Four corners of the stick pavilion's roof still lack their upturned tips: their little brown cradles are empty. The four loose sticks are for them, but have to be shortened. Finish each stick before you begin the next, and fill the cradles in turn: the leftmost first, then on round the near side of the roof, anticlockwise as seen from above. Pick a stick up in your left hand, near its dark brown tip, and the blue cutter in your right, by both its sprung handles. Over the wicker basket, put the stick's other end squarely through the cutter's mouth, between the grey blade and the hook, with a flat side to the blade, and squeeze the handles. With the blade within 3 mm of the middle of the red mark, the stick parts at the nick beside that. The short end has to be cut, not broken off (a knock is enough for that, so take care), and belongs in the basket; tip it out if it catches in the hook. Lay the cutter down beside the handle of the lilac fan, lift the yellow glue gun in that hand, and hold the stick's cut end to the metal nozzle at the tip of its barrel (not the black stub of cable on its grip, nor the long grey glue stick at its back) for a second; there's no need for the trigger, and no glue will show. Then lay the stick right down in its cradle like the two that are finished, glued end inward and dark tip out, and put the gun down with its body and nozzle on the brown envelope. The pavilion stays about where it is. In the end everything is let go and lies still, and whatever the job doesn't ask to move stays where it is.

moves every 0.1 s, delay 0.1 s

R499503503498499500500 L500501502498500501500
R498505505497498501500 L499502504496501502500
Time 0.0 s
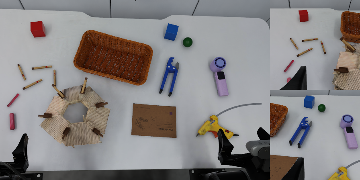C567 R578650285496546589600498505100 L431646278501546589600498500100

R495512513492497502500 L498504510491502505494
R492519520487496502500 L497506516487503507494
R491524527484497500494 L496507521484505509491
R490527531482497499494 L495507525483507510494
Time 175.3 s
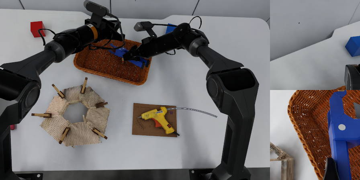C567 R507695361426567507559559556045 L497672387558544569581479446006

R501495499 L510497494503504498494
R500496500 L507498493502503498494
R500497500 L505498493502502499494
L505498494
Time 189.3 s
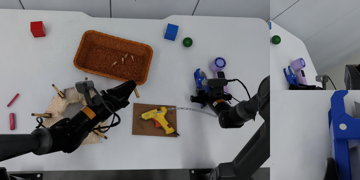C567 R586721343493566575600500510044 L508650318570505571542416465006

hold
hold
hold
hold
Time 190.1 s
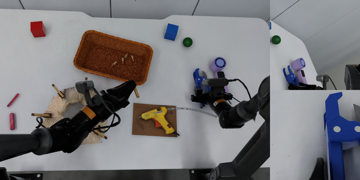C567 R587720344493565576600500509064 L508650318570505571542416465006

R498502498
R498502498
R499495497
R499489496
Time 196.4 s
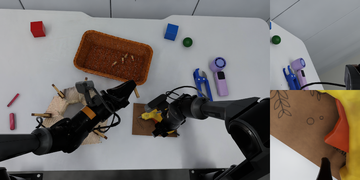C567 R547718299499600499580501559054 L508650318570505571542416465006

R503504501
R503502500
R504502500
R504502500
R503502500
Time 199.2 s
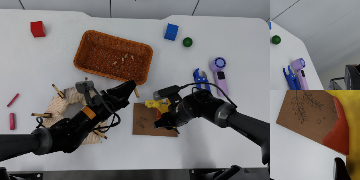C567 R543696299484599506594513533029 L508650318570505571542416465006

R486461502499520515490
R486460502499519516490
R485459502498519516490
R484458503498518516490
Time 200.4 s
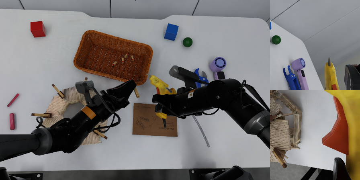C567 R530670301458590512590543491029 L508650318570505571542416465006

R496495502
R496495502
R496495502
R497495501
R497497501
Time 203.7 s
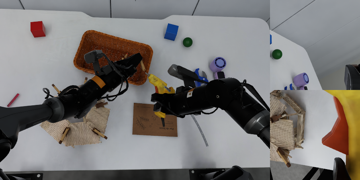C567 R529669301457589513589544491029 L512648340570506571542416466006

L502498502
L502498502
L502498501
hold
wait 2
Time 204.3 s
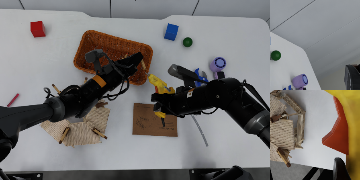C567 R529669301457589513589544491029 L512648340570505571542416465006

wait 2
L500502499
L501502498
L501503497
L502505495
L501505495
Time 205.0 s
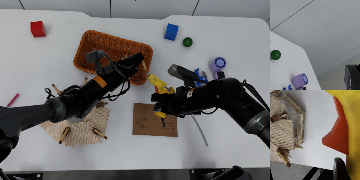C567 R529669301457589513589544491029 L513648339570506571542416466006

L500504495
L499503496
L499502498
L498501498
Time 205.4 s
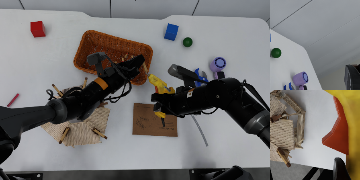C567 R529669301457589512589544491029 L514649339570506571542416466006

L498501498
L498501498
hold
hold
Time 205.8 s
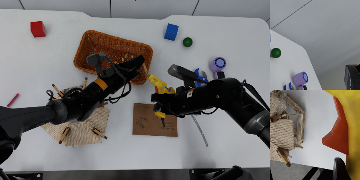C567 R529669301457589512589544492029 L514649338570506571542416465006

hold
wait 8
R503502499 L498499502500500501494
R506504497 L497498504
R512512494500498498490 L493498506501500506495
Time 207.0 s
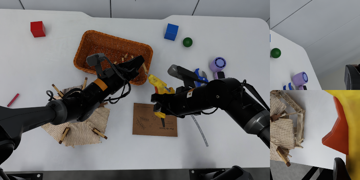C567 R529669301457589512589544492029 L513649338570506571542416466006

R517520492500497495490 L490497507502499509494
R519530493500494491490 L486498504504499514494
R519537495500491487490 L485499501506499517494
R516531497501492489490 L488499500505500514494
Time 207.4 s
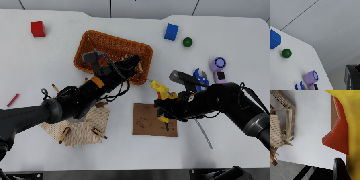C567 R534676299462592509592538495029 L510650339568514572553423465006

R514535498500491487490 L488501498505500515494
R513539498500489485490 L486502497505500516494
R511535497499489486490 L487501498504500514494
R512537497499488486490 L485502497504500515494
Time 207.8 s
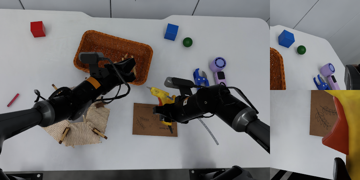C567 R539687299475597506597525505029 L507652337566523571566436460006

R513540497498487485490 L484502496504501517494
R512535497499489487490 L486501497504501514494
R512537497499489488490 L485502495503502516494
R512540497498488488490 L483504493504503517494
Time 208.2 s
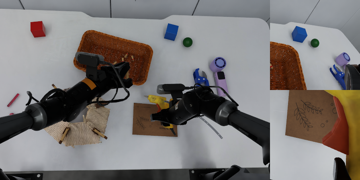C567 R542697299487599503598513516029 L503654334563532571574448457006

R510532497498490490490 L486502495503502514494
R509529496499492492490 L485503493503503515494
R508528496499493493490 L483504491503505518494
R506525495499494495490 L480505488503507521494
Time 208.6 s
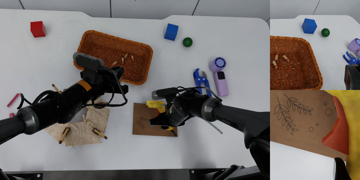C567 R545708299497600501597503525029 L499656331559543569581467451006

R505519495499496497490 L479506486503508521494
R504511495499498498490 L479506484503510521494
R504506495 L480506483502511521494
R505504495 L480506482502513520494
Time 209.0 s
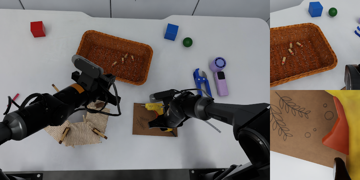C567 R545712300498600501596502527029 L493659324555555563580488441006

R505503495 L481506481502513520494
R505503495 L481506480502515519494
R504503495 L481505480502516518494
R504503495 L481505478501518517494
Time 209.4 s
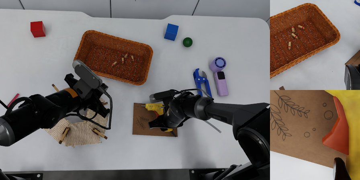C567 R545713299499600500596501528029 L487662317551567555570506428006

R502502497 L484504479500517514494
R501501498 L489502484500513510494
L491501487499511507494
L492501489499510506494
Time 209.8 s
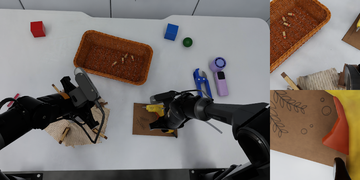C567 R546713298500600500596500528029 L484664311550574545555514417006

L493501490499509506494
L495500492499507505494
L496501494498506504494
L497502496498507504494
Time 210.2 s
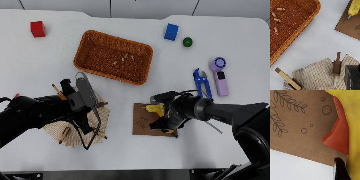C567 R546713298500600500596500528029 L482666307549578539546515412006

L498501497498507504494
L501501500497505502494
L503502503496502502494
L503501504497500501494
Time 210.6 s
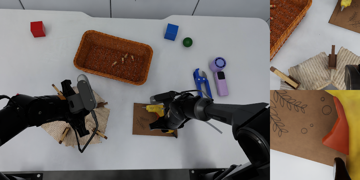C567 R546713298500600500596500528029 L481668306548581533538515409006

L503499504
L501498504
L501497504
L501497504
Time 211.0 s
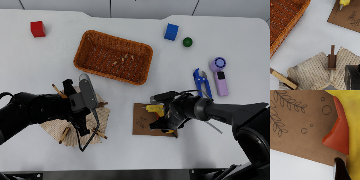C567 R546713298500600500596500528029 L482668306548582533538514409006

L501497504
L500498503
hold
hold
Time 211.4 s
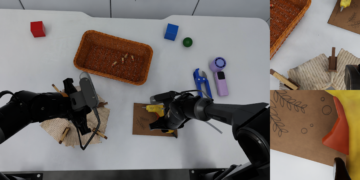C567 R546713298500600500596500528029 L482667306548582532539513409006

hold
hold
L503500503
L507500505499501500494
L515500510499502500494
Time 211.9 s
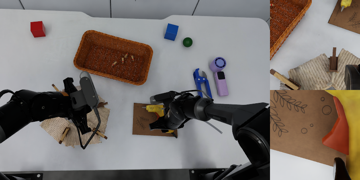C567 R546713298500600500596500528029 L483668308548582532539513409006

L521499514498503500494
L524504516497504501494
L525509514495506502494
L521518509493506503494
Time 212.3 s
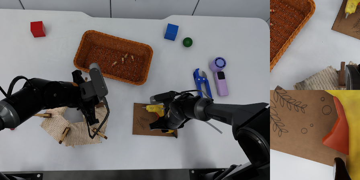C567 R546713298500600500596500528029 L489669314547584528537511408006

L516522505493506503494
L511520501494505502494
L508516500495504501494
L507513501496503501494
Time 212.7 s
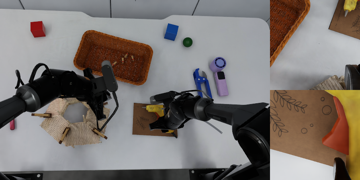C567 R546713298500600500596500528029 L492676316545587520532505405006

L505508501497502500494
L503505500
L502502498
L502503498498501499494
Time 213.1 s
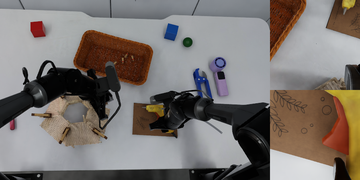C567 R546713298500600500596500528029 L493679316544588516530503405006

L502505499
L501507499498501500494
L502506499498502500494
L501505498
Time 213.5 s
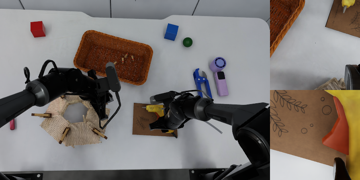C567 R546713298500600500596500528029 L493681317544589515529501404006

L500504498
L499503498499501499494
L498504497
L497504496
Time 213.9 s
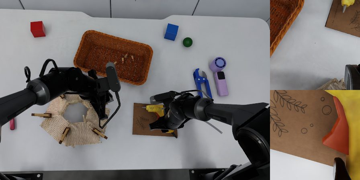C567 R546713298500600500596500528029 L493681317545588514528500404006

L497504496
L497504495
L497504495
L498504495
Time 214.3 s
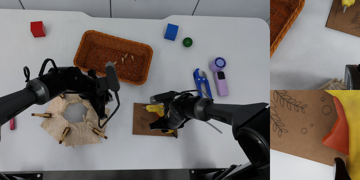C567 R546713298500600500596500528029 L493681317545588514528500404006

L498504495
L498504495
L498504495
L498504495
L498504496
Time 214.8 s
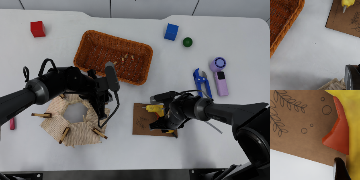C567 R546713298500600500596500528029 L493681317546588514528500404006

L498504497
L498504497
L498504497498500501516
L498504497498500501516
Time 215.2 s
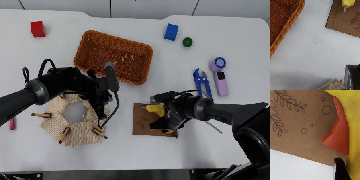C567 R546713298500600500596500528029 L493682317546588514528500404010

L499503498499500501511
L501498502
L502496503
L501496503
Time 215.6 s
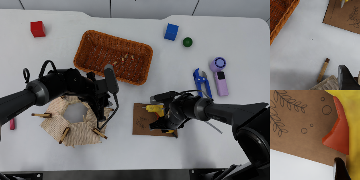C567 R546713298500600500596500528029 L492683316545589512528499404021

L501497503
R500501500 L501494503
R500503500 L500492502
R500508500 L495483499
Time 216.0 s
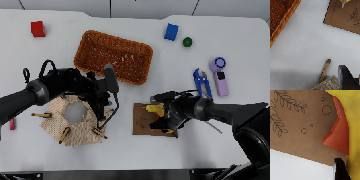C567 R546713298499600500596501528029 L492683316544589512528499404021

R501511500 L491475497
R501509500 L493477497
R501508501 L493478497
R501507501 L493479497
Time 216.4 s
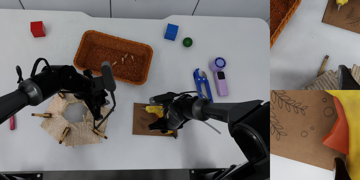C567 R546716298499600500596501529029 L490677315544589512528499404021

R501507500 L492478496
R502506500 L493480497
R502505500 L494483498
R502504500 L496486498
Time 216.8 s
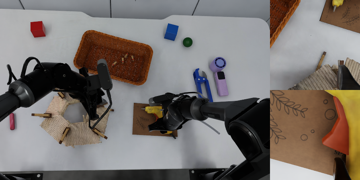C567 R546718298499600500596501529029 L488673314544589512528499404021

R501503500 L497487499
R502503500 L497488499
R502504500 L496487499
R502504500 L496487499
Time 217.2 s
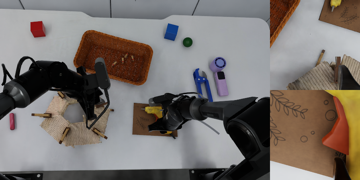C567 R546718298499600500596501529029 L486670313544589511528498404021

R502503500 L498489499
R502502500 L499492500
R502502500 L500494500
R502501500 L500494501
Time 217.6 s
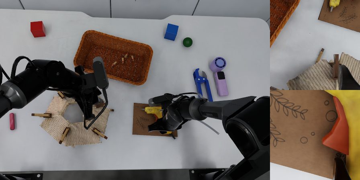C567 R546719298499600500596501529029 L486668312544589511528498404021

L500494501
L500494501
L500496501
L500498500
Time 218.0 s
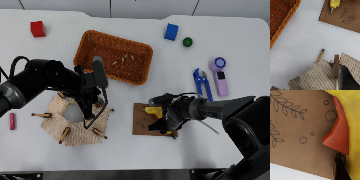C567 R546719298499600500596500529029 L486667313545589512528499404021

hold
hold
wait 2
R500500500500500500522
R500500500500500500522
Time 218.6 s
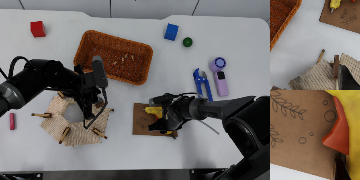C567 R546719298500600500596500529032 L486667313545589513528499404021

R500500500500500500517
hold
hold
hold
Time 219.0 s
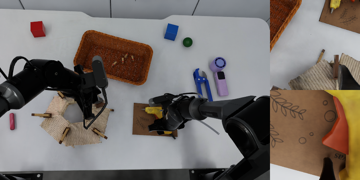C567 R546719298500600500596500529050 L486667313545589513528499404021

hold
R500495500
R500489500
R499476500501500501500
R498466499501501502500
R494463498503503505500
R489464497504505508500
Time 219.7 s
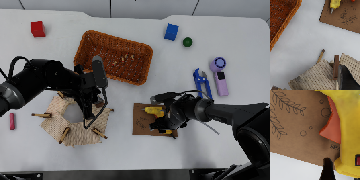C567 R546712299498600502596501528050 L486667313545588513528499404021

R484472496507507512500
R481481493508508514500
R478487491509508516500 L504502501500501501500
R474487495511509518500 L507503503499502502500
